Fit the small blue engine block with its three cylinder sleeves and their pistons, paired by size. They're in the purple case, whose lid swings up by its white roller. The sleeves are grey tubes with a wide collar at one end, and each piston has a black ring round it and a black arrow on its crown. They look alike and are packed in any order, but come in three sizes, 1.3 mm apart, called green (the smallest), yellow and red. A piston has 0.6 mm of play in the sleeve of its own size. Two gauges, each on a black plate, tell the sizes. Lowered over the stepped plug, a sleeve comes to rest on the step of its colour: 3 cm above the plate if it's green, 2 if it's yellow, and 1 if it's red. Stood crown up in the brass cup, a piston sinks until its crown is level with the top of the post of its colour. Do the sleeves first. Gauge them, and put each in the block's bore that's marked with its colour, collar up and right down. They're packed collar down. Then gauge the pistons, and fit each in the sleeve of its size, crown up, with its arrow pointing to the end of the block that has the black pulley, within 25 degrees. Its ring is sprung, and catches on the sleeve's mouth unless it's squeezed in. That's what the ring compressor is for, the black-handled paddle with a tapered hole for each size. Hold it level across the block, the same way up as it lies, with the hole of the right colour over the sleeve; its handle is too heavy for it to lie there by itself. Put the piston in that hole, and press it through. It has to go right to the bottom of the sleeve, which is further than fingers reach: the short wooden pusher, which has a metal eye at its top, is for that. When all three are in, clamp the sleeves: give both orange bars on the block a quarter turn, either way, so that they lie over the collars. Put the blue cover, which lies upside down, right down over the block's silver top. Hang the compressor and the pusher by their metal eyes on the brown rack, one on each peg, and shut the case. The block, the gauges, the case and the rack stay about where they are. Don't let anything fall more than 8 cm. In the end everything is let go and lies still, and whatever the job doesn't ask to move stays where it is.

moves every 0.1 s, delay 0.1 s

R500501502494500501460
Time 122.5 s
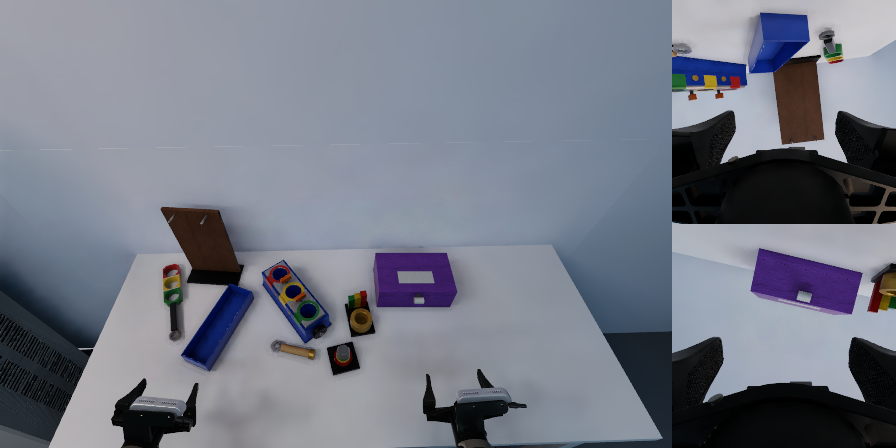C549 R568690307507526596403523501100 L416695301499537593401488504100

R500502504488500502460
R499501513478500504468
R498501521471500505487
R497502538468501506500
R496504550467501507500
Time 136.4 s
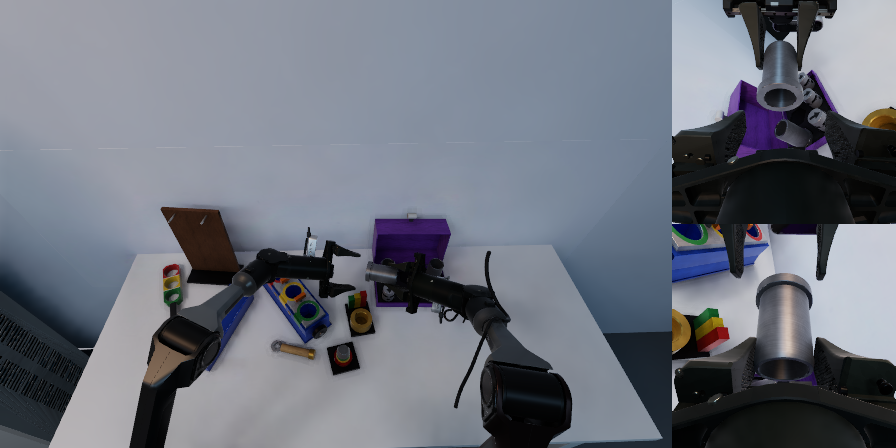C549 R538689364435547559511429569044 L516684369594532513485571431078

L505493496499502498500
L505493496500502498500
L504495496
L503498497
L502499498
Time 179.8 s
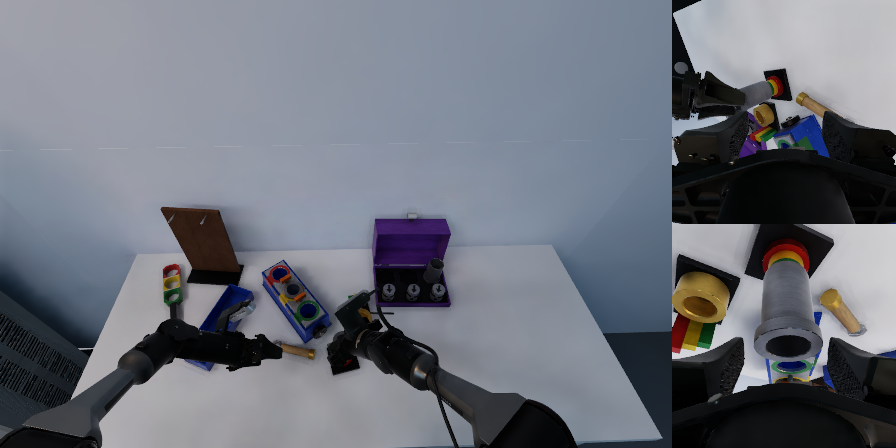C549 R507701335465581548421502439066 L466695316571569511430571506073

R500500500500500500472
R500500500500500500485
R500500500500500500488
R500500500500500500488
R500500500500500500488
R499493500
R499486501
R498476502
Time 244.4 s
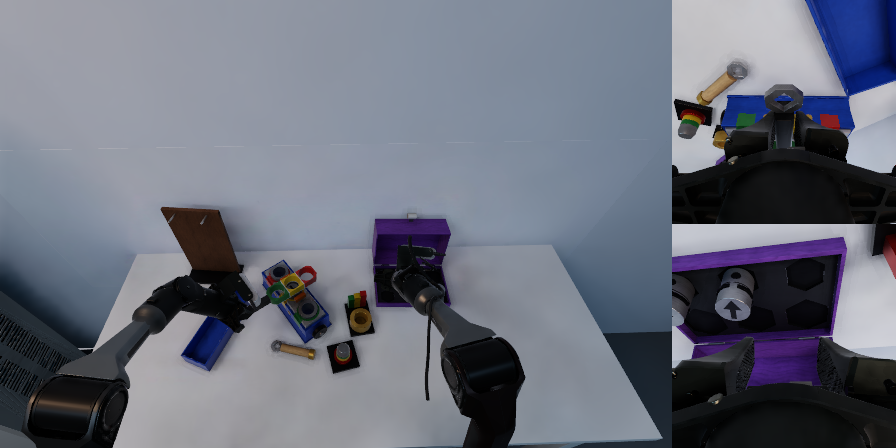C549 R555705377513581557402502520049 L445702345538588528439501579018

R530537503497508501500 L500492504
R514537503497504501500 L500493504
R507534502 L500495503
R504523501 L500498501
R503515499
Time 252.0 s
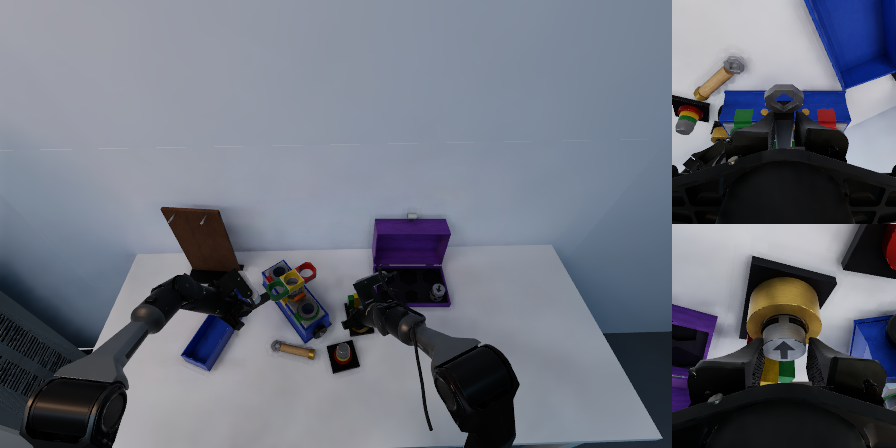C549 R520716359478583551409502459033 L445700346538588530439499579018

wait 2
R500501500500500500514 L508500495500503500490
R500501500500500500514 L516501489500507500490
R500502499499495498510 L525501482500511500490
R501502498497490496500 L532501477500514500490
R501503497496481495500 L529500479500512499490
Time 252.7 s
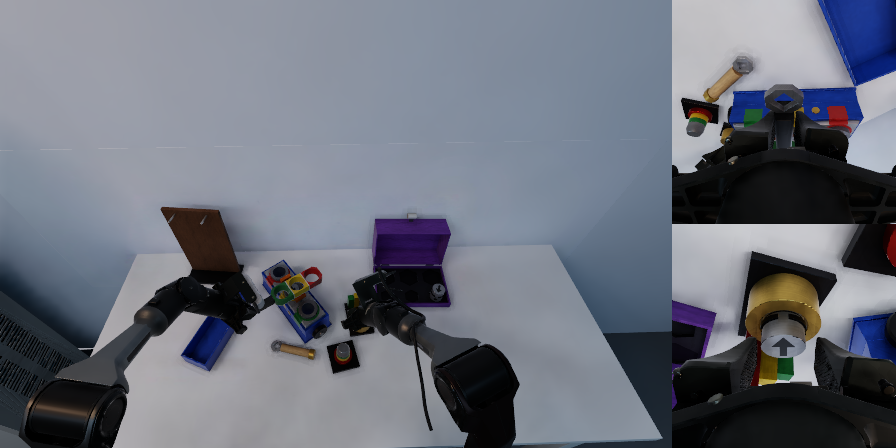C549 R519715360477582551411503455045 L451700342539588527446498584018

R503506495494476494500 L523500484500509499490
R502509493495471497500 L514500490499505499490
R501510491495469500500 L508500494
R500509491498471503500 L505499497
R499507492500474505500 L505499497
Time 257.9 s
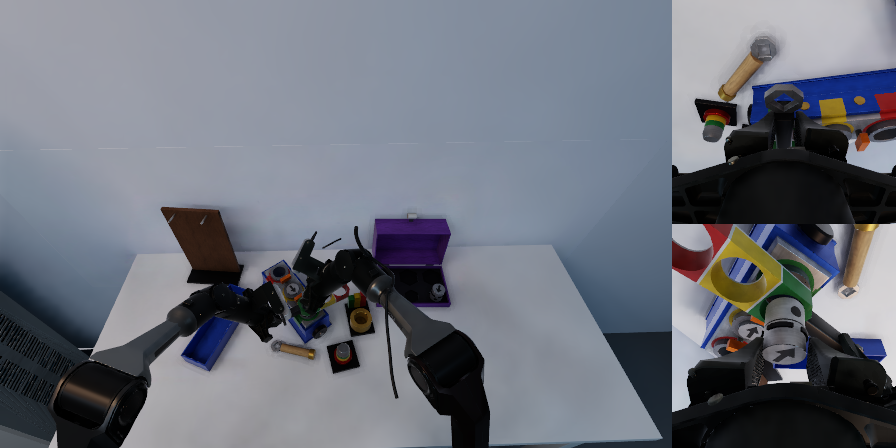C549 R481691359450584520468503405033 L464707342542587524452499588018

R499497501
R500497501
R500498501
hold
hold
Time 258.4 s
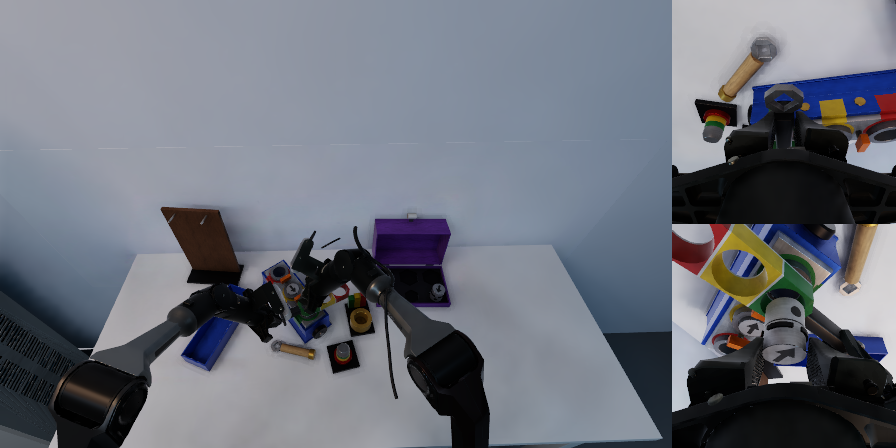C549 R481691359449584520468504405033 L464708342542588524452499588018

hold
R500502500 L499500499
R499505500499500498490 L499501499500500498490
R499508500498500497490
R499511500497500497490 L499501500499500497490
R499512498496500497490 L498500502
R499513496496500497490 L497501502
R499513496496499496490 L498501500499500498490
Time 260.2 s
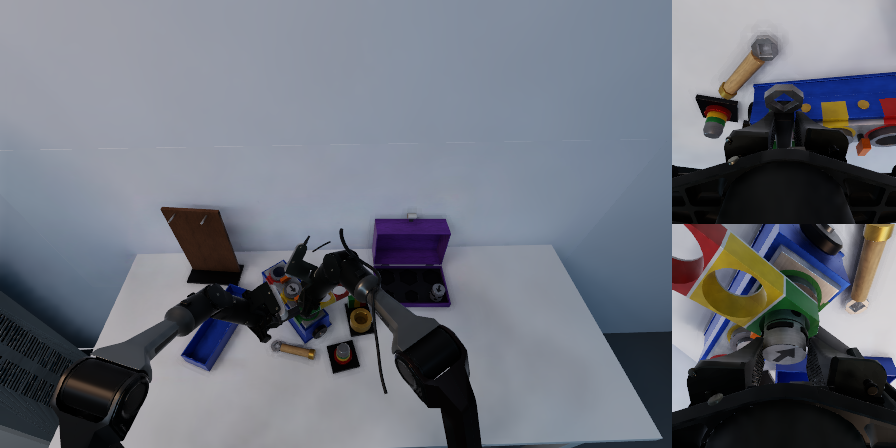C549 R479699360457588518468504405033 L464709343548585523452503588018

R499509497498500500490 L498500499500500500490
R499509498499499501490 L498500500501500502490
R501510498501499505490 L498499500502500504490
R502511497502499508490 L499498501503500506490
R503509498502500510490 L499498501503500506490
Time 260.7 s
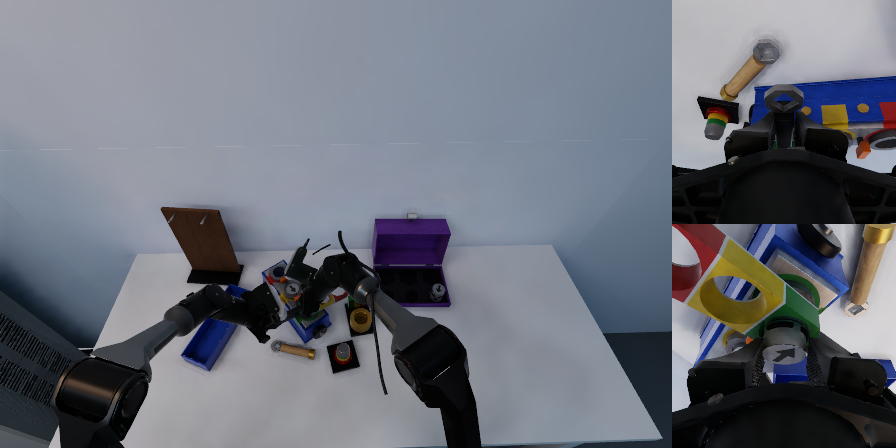C549 R479701360455587518468503405033 L463709342547585522452504588018

R504507499502501509490 L501498501503500505490
R503505499501500506490 L500499501502500504490
R502504499500500503490 L500499501502500503490
R502504499
R502504499
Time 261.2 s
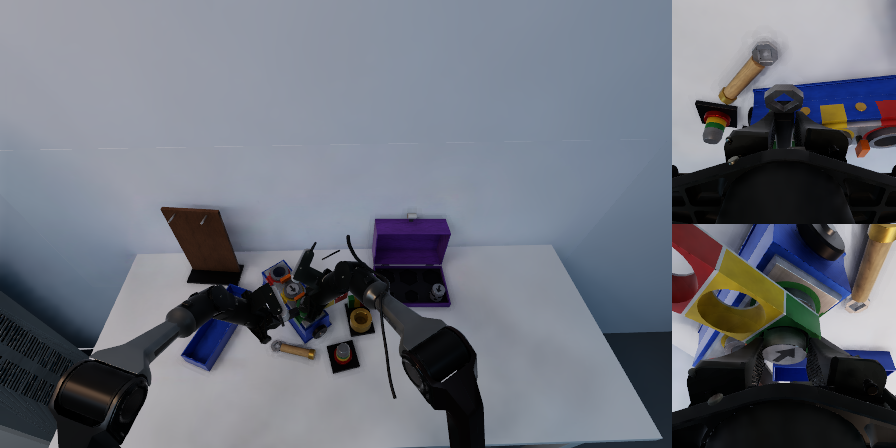C549 R480702359447583520468503405033 L463709342543587524452500588018

R502504499
R502504499
R501504499
R501504499
R501503499
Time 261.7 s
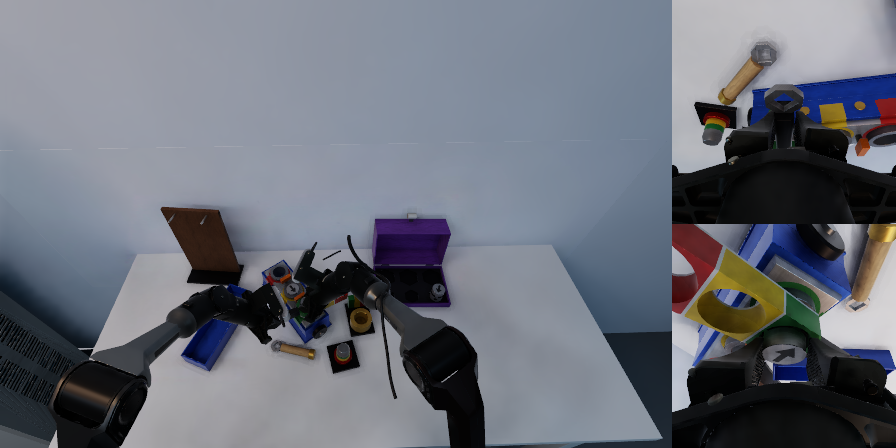C549 R480702359447582520468502405033 L463709342542587524452499588018

R501503499
R501503499
R501503499
R501503499
R501503499
R501503499
R501502499
R501502499
R501502500
R501502500
R501502499
R501502500
R501502500
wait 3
R500501500500500500514
R500501499500500500512
R500501499500500500508
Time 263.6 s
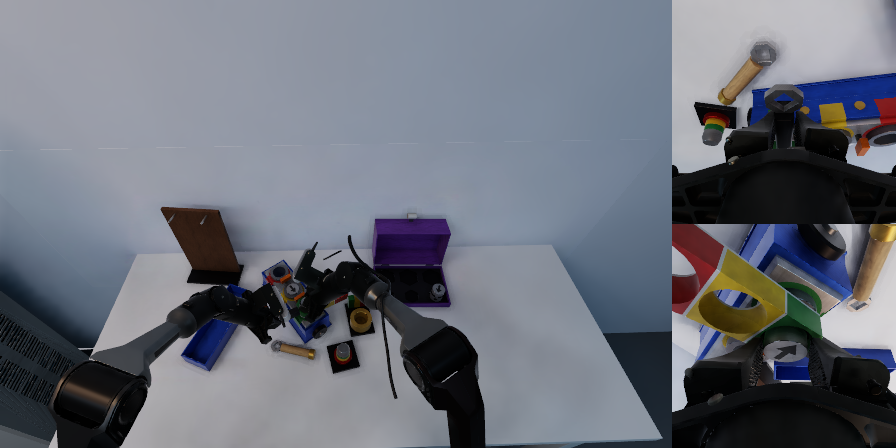C549 R481702360447582521467503406043 L463709342542587524452499588018

R499502497
R499502497
R499501497
R499495497
R499489497499500499500
R499485497
R498480498499500499500
R497480500
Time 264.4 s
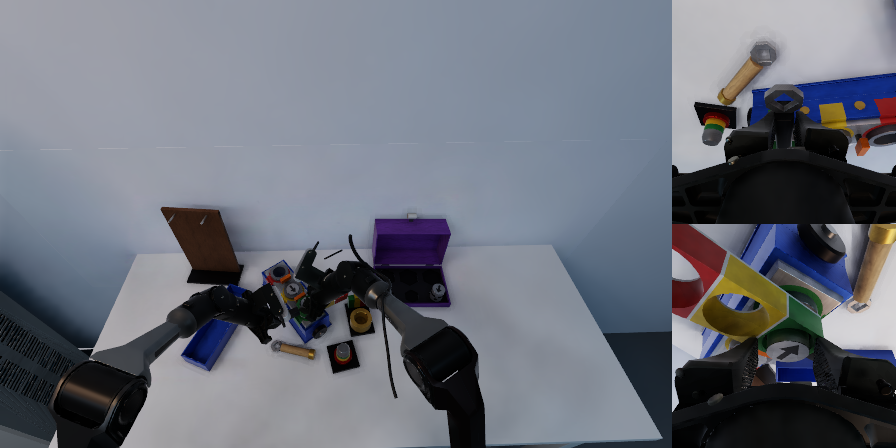C549 R481702359448583520466501406043 L463709342542587524452498588018

R495481502
R494483504503501502500
R494483504503501502500
R495483504503500502500
R495483505503500502500
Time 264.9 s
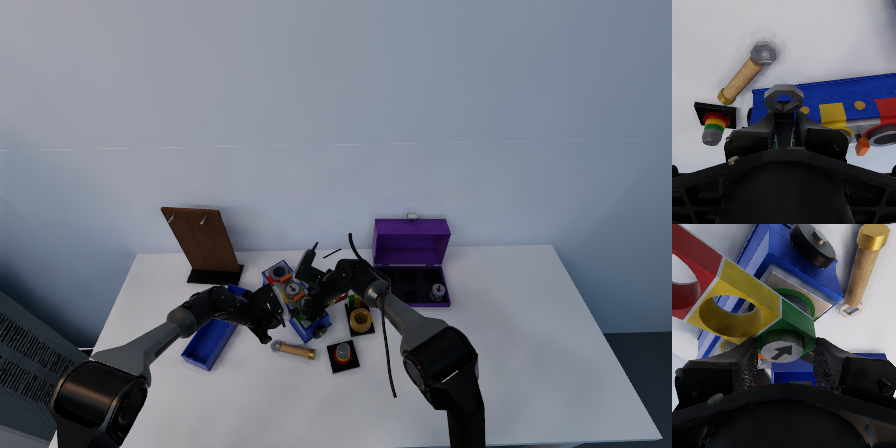C549 R481701358449584517467500406043 L463709342542587524452498588018

R496486503503500502500
R497491502
R498494501
R499495501
R500496501
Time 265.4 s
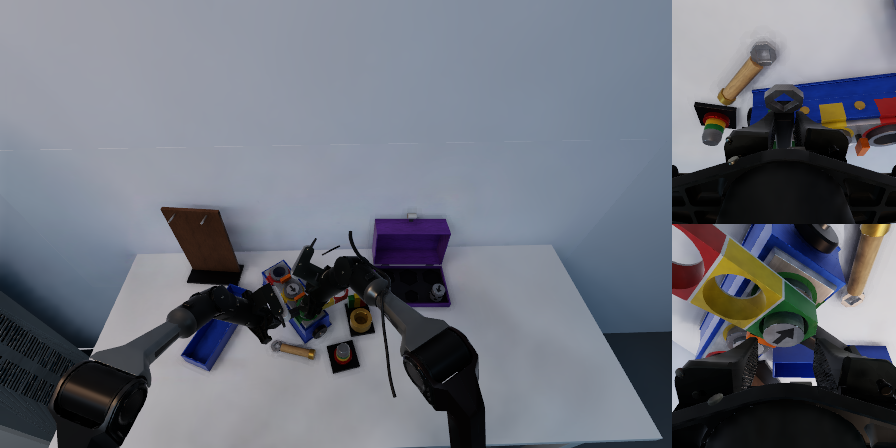C549 R480698359448583519467501405043 L463709342542587524452498588018

R500498501
hold
hold
hold
R500502501500500500460
R500504501500500500460
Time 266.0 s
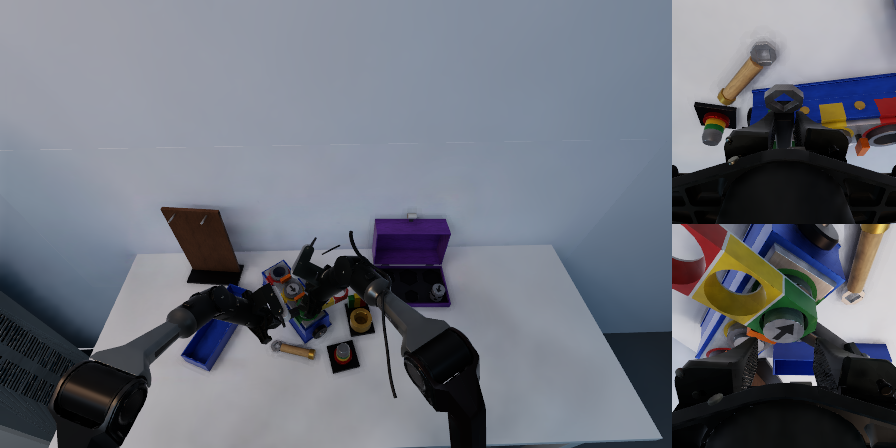C549 R480698359448583519467502405036 L463709342542587524452498588018

R500506501500501500471
R500508501500501500491
R501514499499500499500
R502520496
R503526493496499498500
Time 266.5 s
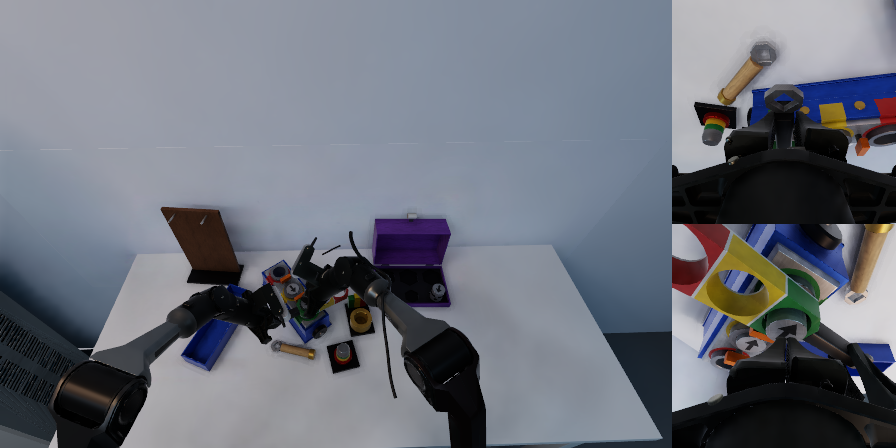C549 R481699359448583520467503406000 L463709342542587525452498588018

R504530491494499497500
R503532488492499497500
R505538485490498496500
R506544482488498494500
R507548479487497493500
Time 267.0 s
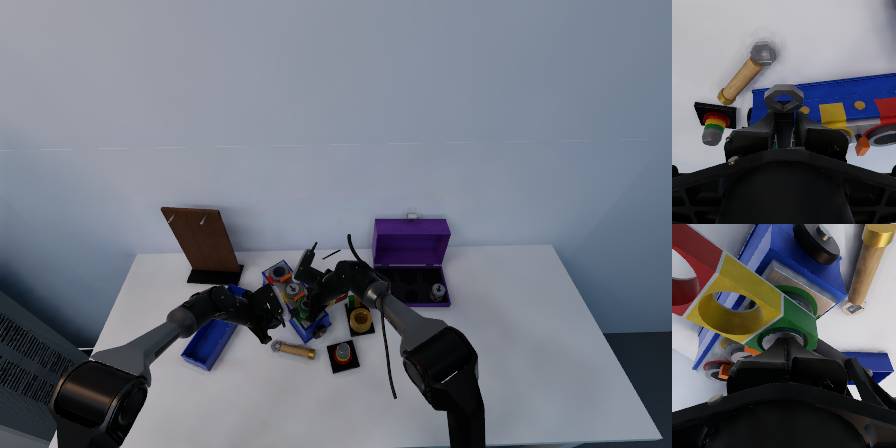C549 R481703359449584518468501405000 L463709342542587524452498588018

R505541483490498495500
R502532490493499497500
R500525494496499498500
R498521497497500499500
R499521496497499498500
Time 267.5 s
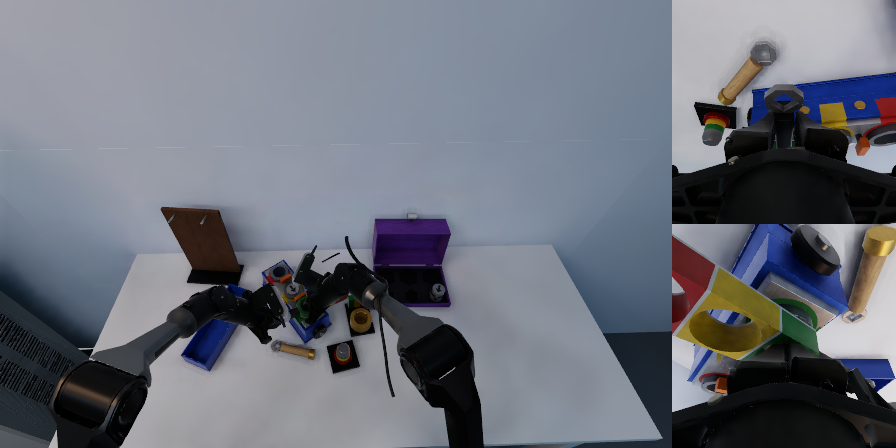C549 R481706359449584518468500405000 L463709342542587524452498588018

R500521494496499498500
R501521494496499498500
R501520494496499498500
R501520493496499498500
R502520493495500498500
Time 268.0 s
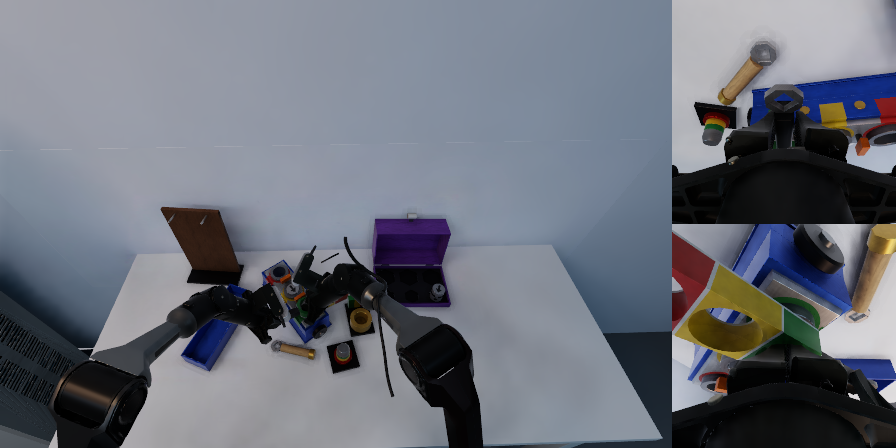C549 R480706359449584518468501405000 L463709342542587524452498588018

R502519493495500498500
R503518493495499498500
R503517492495499497500
R503516493496499497500
R501505499499500500500
R500493505503501502500
R500483506504501502500
R499474506504502502500
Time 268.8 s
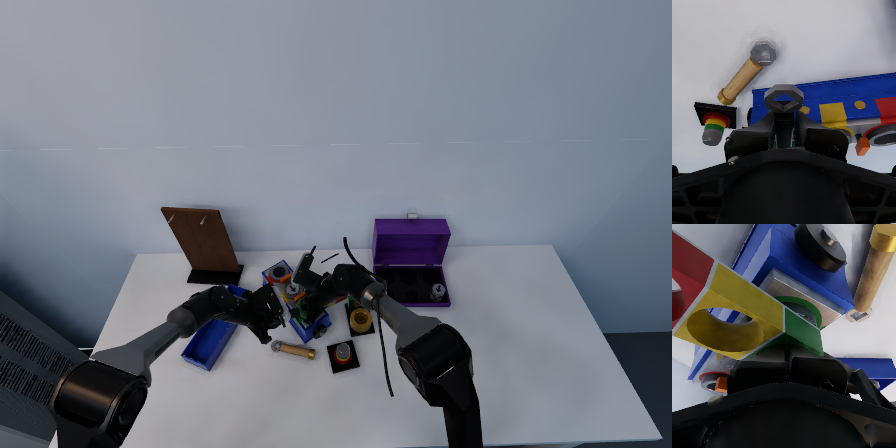C549 R480706359448583519467501405000 L463709342542587524452498588018

R499469504503501502500
R500465503503501501500
R499467503503500502500
R499472503504500502500
R499477504504500502500
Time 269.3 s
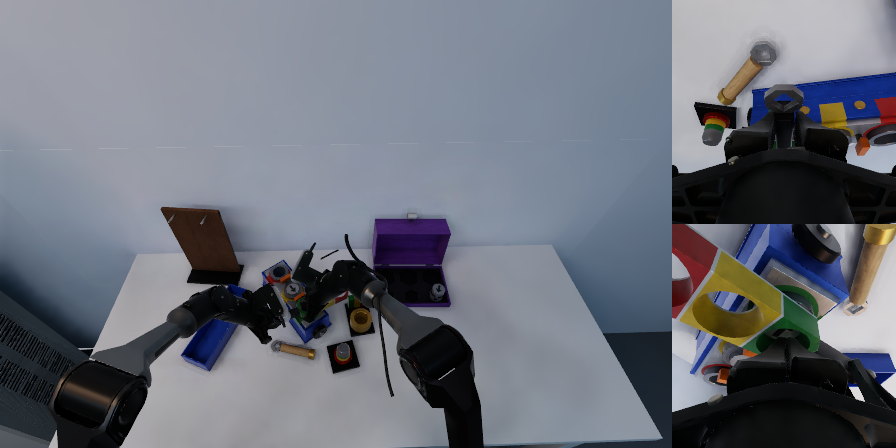C549 R480703359449584518467500406000 L463709342542587525452498588018

R499478504504501502500
R499478504504501502500
R499479505504500502500
R499482504504500502500
R500489502
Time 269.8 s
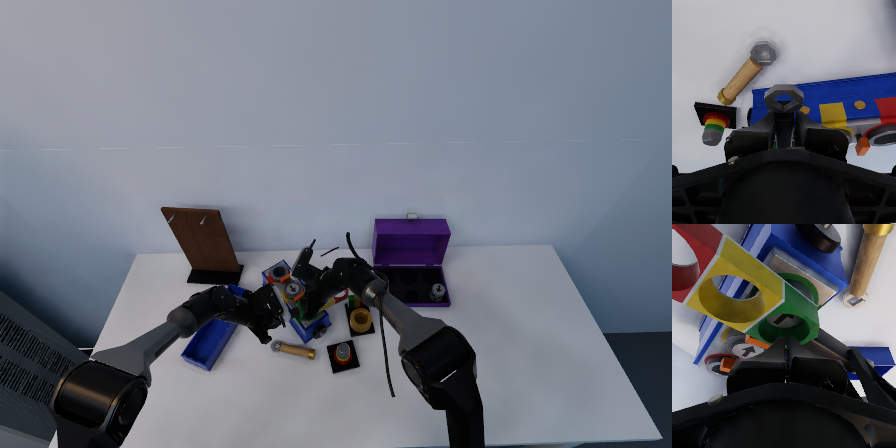C549 R479698360448583520467502406000 L463709342542587525452498588018

R501496501
hold
hold
hold
R504493502500503500540
R507485502501506499540
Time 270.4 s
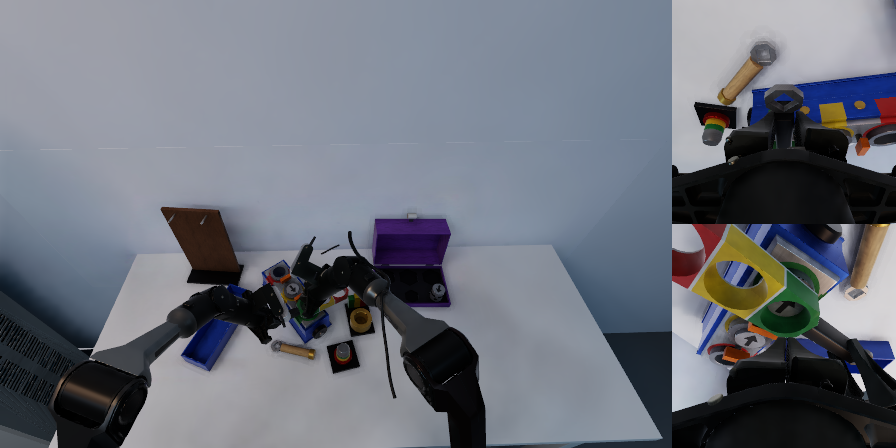C549 R479697360447582521467503406011 L463709342542587525452498588018

R531484504501516498539
R552487505501526496520
R572496508500534495506 L500496500
R582504513501538495500 L500491500
R585509515501540497500 L500488500
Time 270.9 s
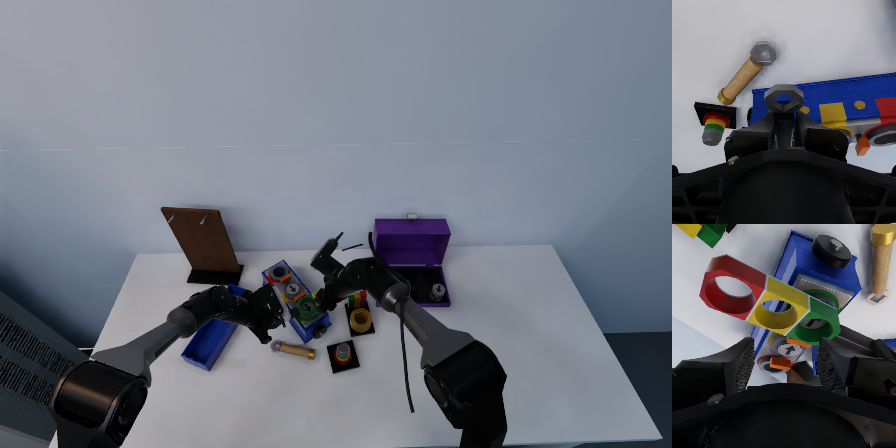C549 R501692362463585537437506423049 L463709342542588524452499588018

R584511516501540498500 L500484500
R583512517502539500500 L501481500
R583513517503539500500 L501479500
R582515517503538501500 L501479500
R582516517503538502500 L501480500
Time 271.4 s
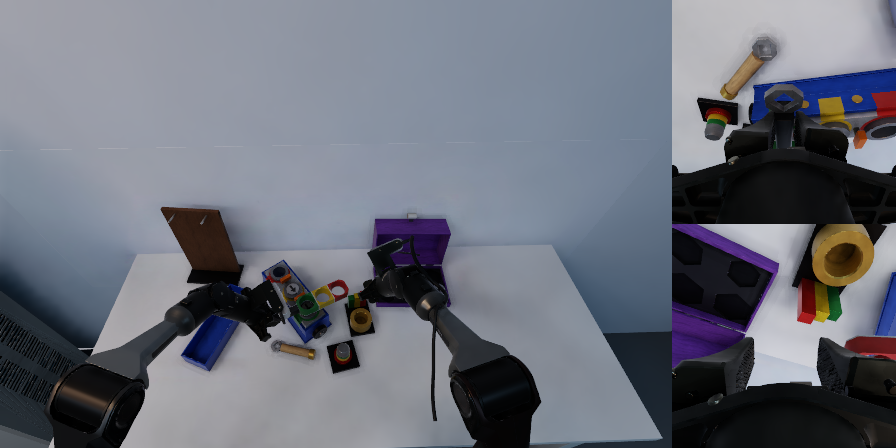C549 R538697369491585552405509469049 L463704342541588524452499588018

R581519517504538503500 L501484500
R581524517504537504500 L500488500
R577531516503536505500 L500491500
R574535514502534505500 L500492500
R554538511501525504500 L501492501
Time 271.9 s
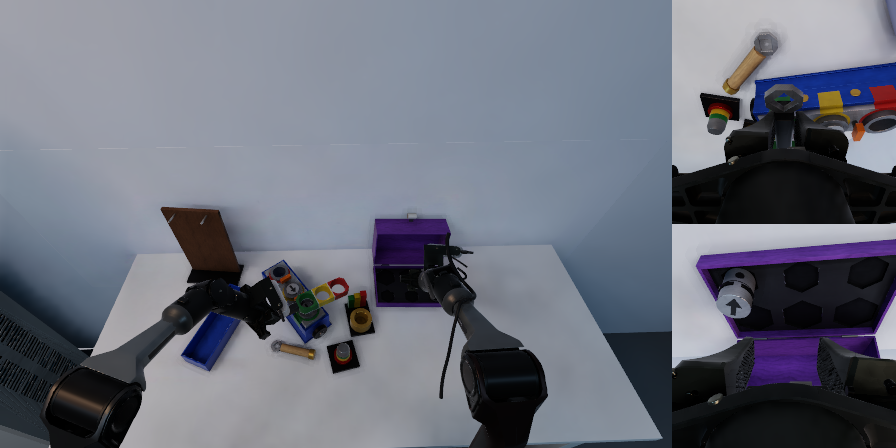C549 R569703375514583555402505517049 L463702342541588523452499588018

R535538511501517503500 L501492501
R517533511501508502500 L501493501
R507528510501503501500 L500496500
R502517507 L500498500
R501509505
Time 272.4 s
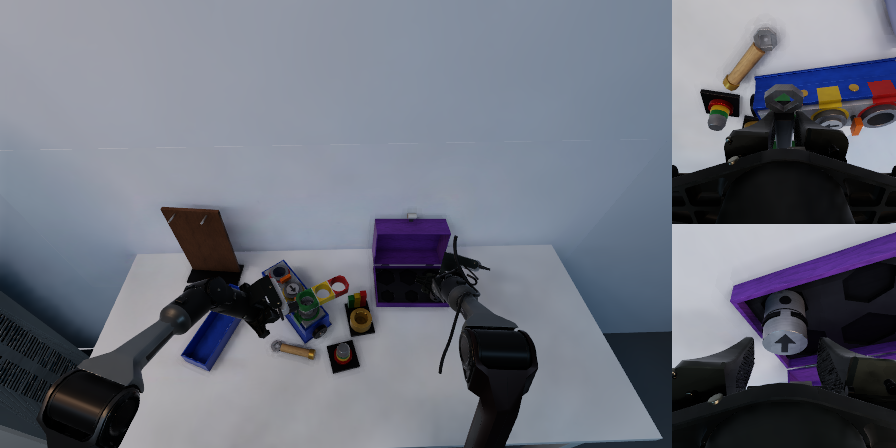C549 R582717377522583551407502537049 L463700342542588524452498588018

R501505503
R500505502
R500505502
R501505502
R501504501
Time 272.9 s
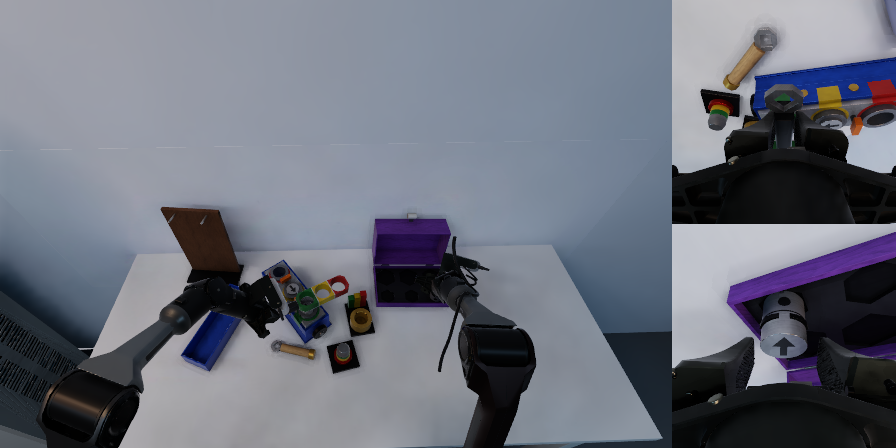C549 R582717378522583551407502537049 L463700342542588524452498588018

R501502501
hold
hold
hold
hold
R500500500500500500475
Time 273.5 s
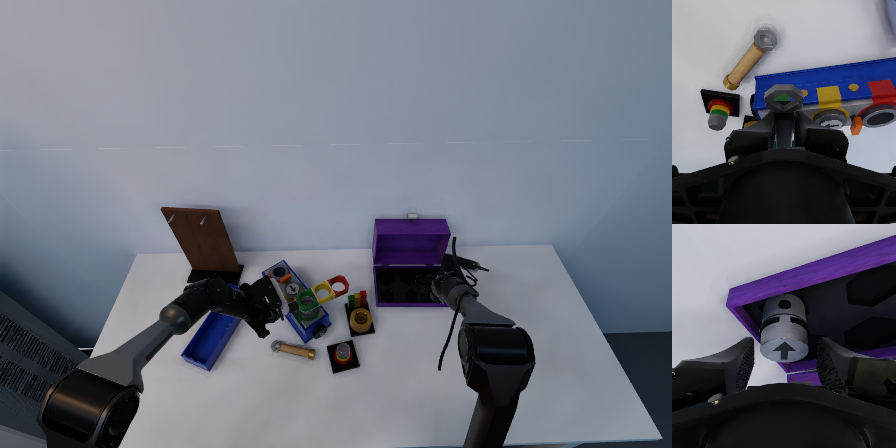C549 R582718378522583551407502537049 L463700342542588524452498588018

R500500500500500500475
R500500500500500500486
R500500500500500500490
R500500500500500500490
R500500500500500500490
R500492501 L490500504500499500490
R500484501 L479500507500498500490
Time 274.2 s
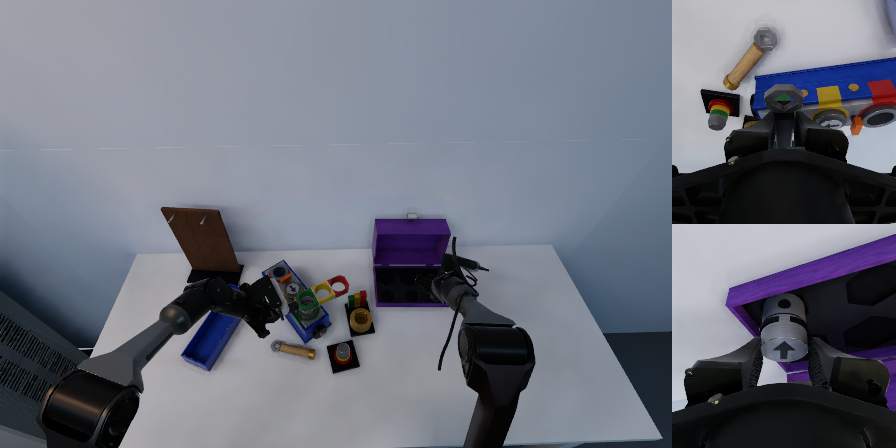C549 R582718378522583551407502536035 L463700342542588524452499588018

R496474500501499500490 L470500510500497500490
R493466498501498500490 L467500511500496499490
R471463491500490499490 L467501511500496499490
R449466485498483499490 L467501510500497499490
R428474479496477499490 L468502509499497499490
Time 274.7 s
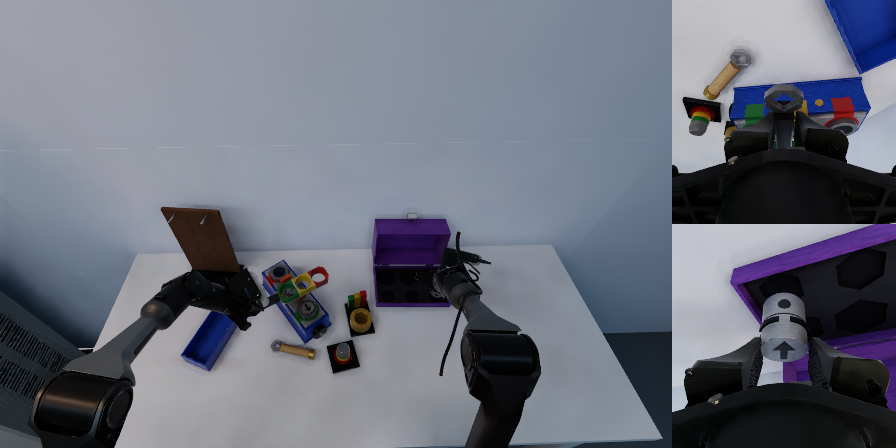C549 R576708377519583553404504528035 L448700347540587528446497584018

R419482473494473500490 L468502509499497499490
R417488470493472500490 L468503511499497499490
R417490469493471500490 L468503511499497499490
R418492469493470500490 L468504511499497499490
R419494468492469500490 L469503511498497499490
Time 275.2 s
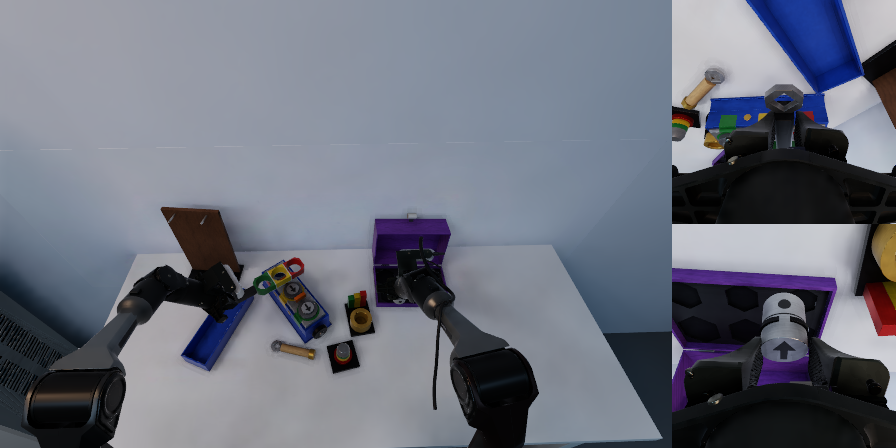C549 R545704369501587550400505492035 L434699351538587531441496581018

R431499472492473500490 L474503509498497499490
R442502478492477500490 L478504507498498499490
R464509486494486500490 L488504503
R481516491495493500490 L496505500
R492512494496497500490 L501505499
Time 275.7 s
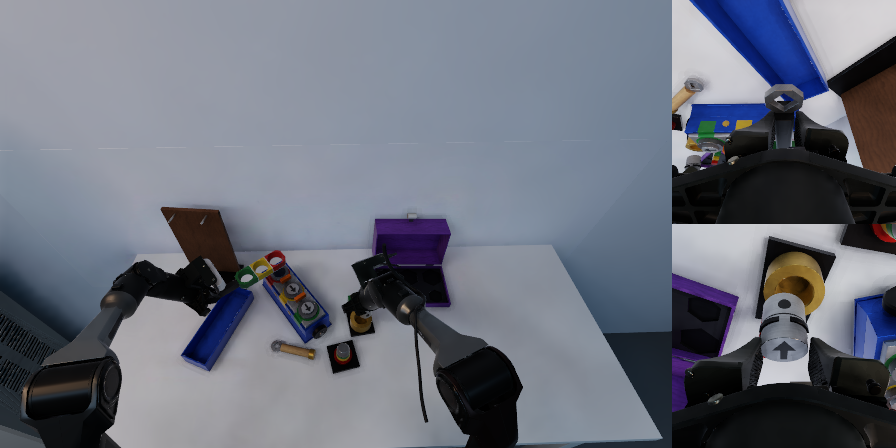C549 R522706361488591539408504461035 L424699355536587533437496578018

R495506496 L503504498
R495501497 L503504498
R495499497 L503504499
R495499497 L502504499
R495499497 L502502499
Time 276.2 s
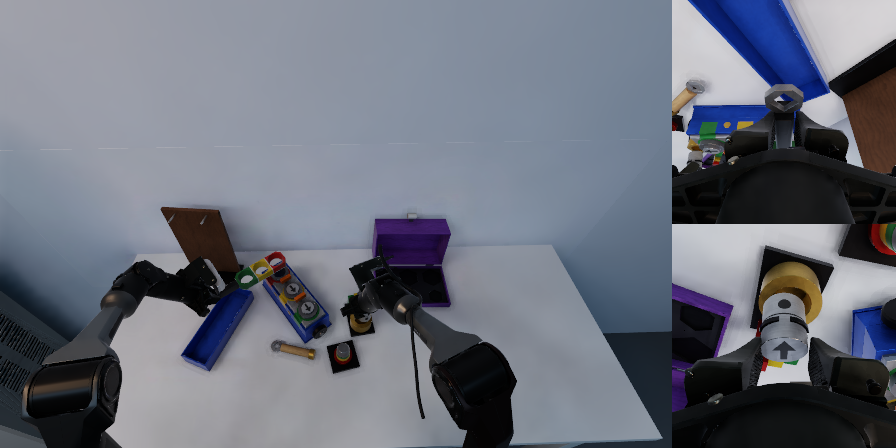C549 R521708361488592537409504459035 L424700355537588532438497578018

R496499498 L502501500
R498499498
R499499499
hold
hold
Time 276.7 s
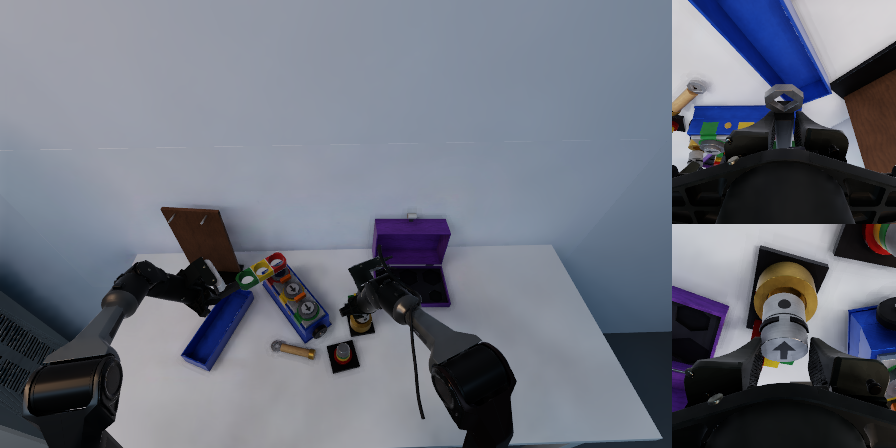C549 R520708360487592537409503459035 L424700355537587531438498579018

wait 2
R501501500500501501490
R501503500
R501505500
R502507500501501502490
R502509502
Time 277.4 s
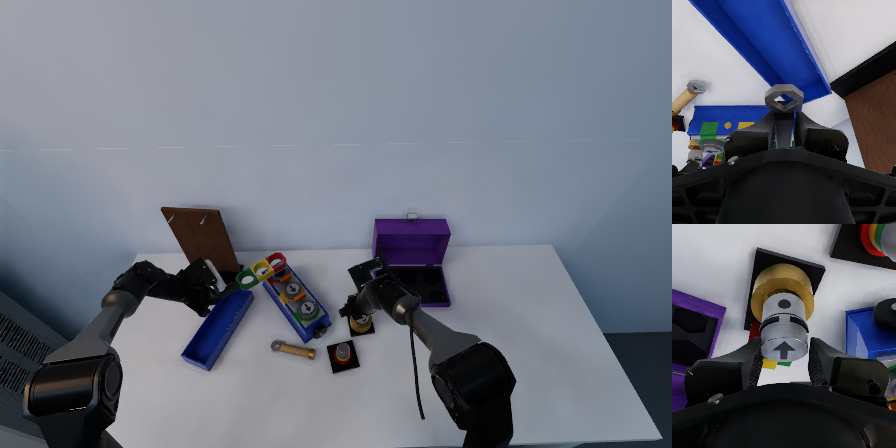C549 R520709360486592536409503459035 L424700355537587531438498579018

R502509504
R502508505
R502508505
R504509502506501502490
R505508499511501504490
